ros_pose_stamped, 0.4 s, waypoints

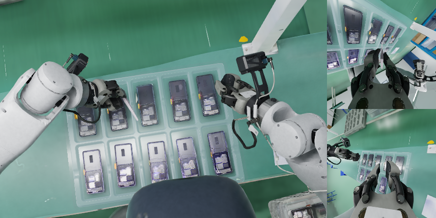R 410 -141 242, 63 52 -57, 25 -84 -48, 16. L 417 114 163, 6 -57 -82, 47 -71 53, 8. Camera 196 19 1205, 17 -1 -99, -8 -100 0
right_pose: {position: {x: 0.4103, y: -0.1413, z: 0.2416}, orientation: {x: -0.887, y: -0.026, z: -0.364, w: 0.283}}
right_gripper: {position: 0.0161}
left_pose: {position: {x: 0.4173, y: 0.1135, z: 0.1633}, orientation: {x: 0.924, y: 0.238, z: -0.045, w: 0.297}}
left_gripper: {position: 0.0078}

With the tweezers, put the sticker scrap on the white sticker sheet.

right_pose: {position: {x: 0.4074, y: -0.1282, z: 0.2363}, orientation: {x: -0.882, y: -0.024, z: -0.353, w: 0.311}}
right_gripper: {position: 0.0156}
left_pose: {position: {x: 0.4371, y: 0.0698, z: 0.1681}, orientation: {x: 0.894, y: 0.295, z: -0.051, w: 0.332}}
left_gripper: {position: 0.0000}
